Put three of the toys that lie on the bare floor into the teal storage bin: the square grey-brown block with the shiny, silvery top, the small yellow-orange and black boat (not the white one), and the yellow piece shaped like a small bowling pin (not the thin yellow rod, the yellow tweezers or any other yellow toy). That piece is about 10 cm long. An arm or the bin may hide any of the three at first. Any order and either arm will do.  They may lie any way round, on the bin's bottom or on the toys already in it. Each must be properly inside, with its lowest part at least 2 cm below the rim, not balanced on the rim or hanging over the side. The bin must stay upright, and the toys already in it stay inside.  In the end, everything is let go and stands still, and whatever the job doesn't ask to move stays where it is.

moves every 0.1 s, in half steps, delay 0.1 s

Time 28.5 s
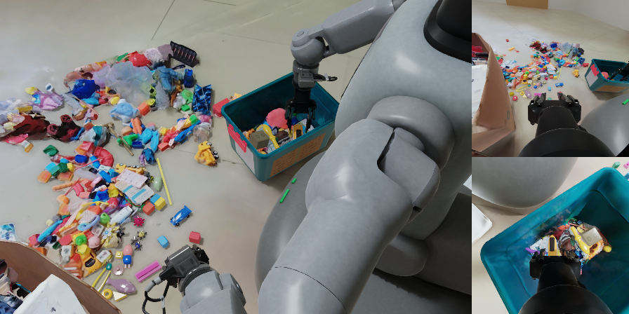C556 R554789471499597474400500503048e628663483 L470740348468574559581490557038e498611250

R500480500
R498460500
R496416501
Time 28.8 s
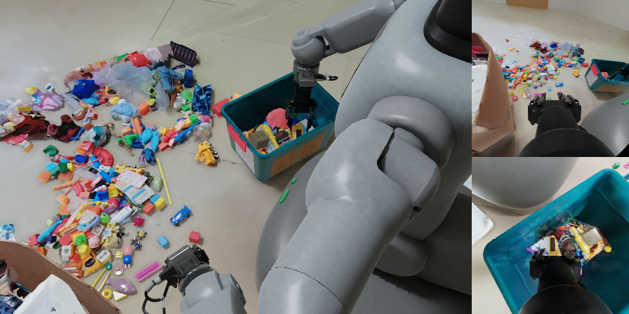C556 R555787471500597474400501503048e629662483 L470740348468574559581490557038e498611250

R491380504
R490362514
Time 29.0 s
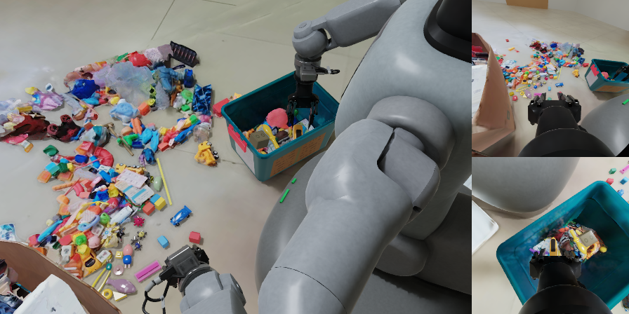C556 R555779470500596474400501503048e631658485 L470740348468574559581490557038e498611250

R493358521
R494384542e531454508
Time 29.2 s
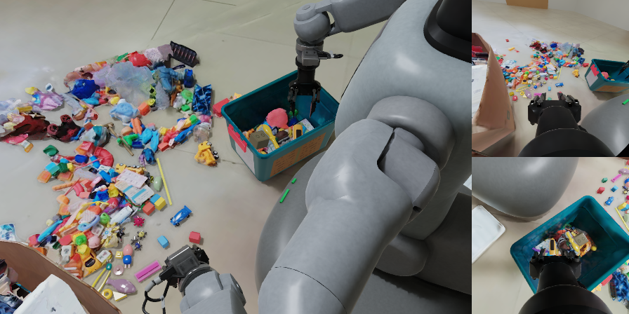C556 R555765471500596473400501503048e635652486 L470740348468574559581490557038e498611250

R494410558e521468505
R496444552
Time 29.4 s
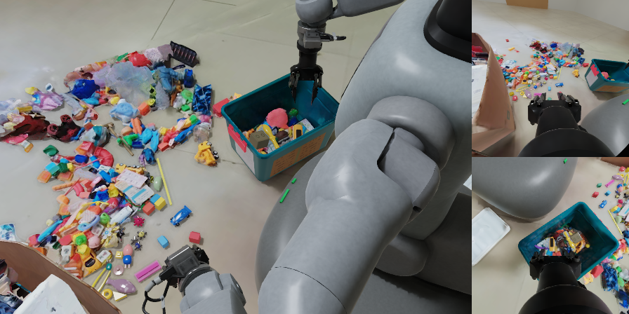C556 R555755475500596474400501503048e638647487 L470740348468574559581490557038e498611250

R496466542
R499484522
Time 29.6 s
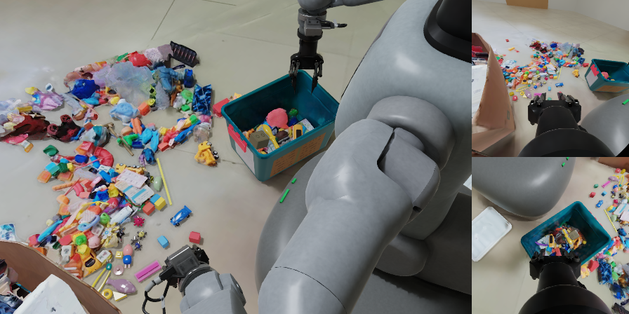C556 R554750480499597474400500503048e639645487 L470740348468574559581490557038e498611250

R498492510
R497496503
